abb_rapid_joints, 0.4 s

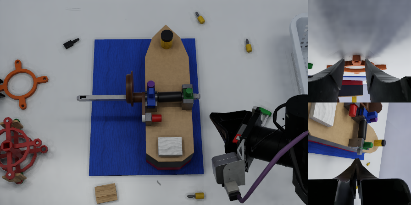R joints 20 57 29 -5 -43 -89, 255 -114 149, 33 85 -40, 54 18 82, 0. L joints 23 119 80 -52 15 -82, 366 373 11, 8 -26 -96, 97 26 1, 34. Camera 4 4 860, 37 0 -93, 2 -100 1
T_ROB_R: MoveAbsJ [20.3,57.0,29.0,-5.5,-43.1,-88.6], vmax, fine, tool0;
T_ROB_R: g_MoveTo 0.0;
T_ROB_L: MoveAbsJ [22.9,118.8,79.7,-52.4,15.3,-82.0], vmax, fine, tool0;
T_ROB_L: g_MoveTo 34.4;

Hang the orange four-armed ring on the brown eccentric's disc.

T_ROB_L: MoveAbsJ [23.1,118.5,79.7,-52.1,15.5,-81.9], vmax, fine, tool0;
T_ROB_L: g_MoveTo 0.0;
